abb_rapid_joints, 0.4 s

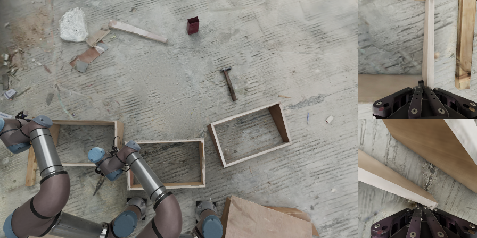R joints 139 -51 78 -113 -76 -76, 306 416 48, -23 11 -97, -80 -58 13, 0. L joints 131 -45 60 -113 -94 39, 539 866 117, 17 4 -99, -5 100 3, 0. Camera 439 -37 1120, 18 1 -98, 5 -100 0
T_ROB_R: MoveAbsJ [139.3,-50.8,78.0,-112.8,-76.2,-75.8], vmax, fine, tool0;
T_ROB_R: g_MoveTo 0.2;
T_ROB_L: MoveAbsJ [131.3,-45.1,59.8,-113.4,-94.2,39.1], vmax, fine, tool0;
T_ROB_L: g_MoveTo 0.1;

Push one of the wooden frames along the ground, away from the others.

T_ROB_R: MoveAbsJ [140.6,-52.2,80.0,-113.4,-76.3,-76.1], vmax, fine, tool0;
T_ROB_L: MoveAbsJ [131.2,-47.5,63.4,-114.1,-95.2,41.2], vmax, fine, tool0;
T_ROB_L: g_MoveTo 0.0;
